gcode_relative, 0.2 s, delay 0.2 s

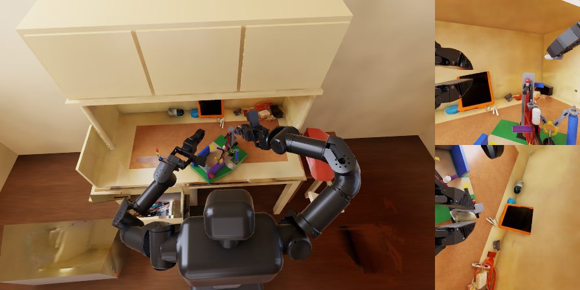R 589 -114 267, 73 35 -59, 43 -90 0, 22. L 605 94 223, 84 -52 -14, -12 7 -99, 16. Camera -165 36 1249, 55 -2 -83, -5 -100 -1

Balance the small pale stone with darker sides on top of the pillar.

T1 G91 G1 X8.8 Y6.6 Z-15.4 A0.1 B-0.5 C-0.6 S0.0
T2 G91 G1 X0.0 Y-0.2 Z0.9 A0.0 B0.0 C0.0 S17.5
